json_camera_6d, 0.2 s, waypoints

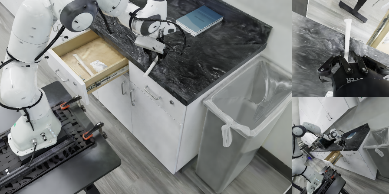R 45 -183 1463, 0 65 76, -90 -34 29, 43. Camera 1008, 0 -65 -76
{"arm": {"position": [0.045, -0.183, 1.463], "rotation": [-0.445, 0.681, -0.581, -0.895, -0.340, 0.288], "gripper": 0.043}}

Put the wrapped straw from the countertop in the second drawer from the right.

{"arm": {"position": [0.045, -0.183, 1.463], "rotation": [-0.445, 0.681, -0.581, -0.895, -0.340, 0.288], "gripper": 0.004}}
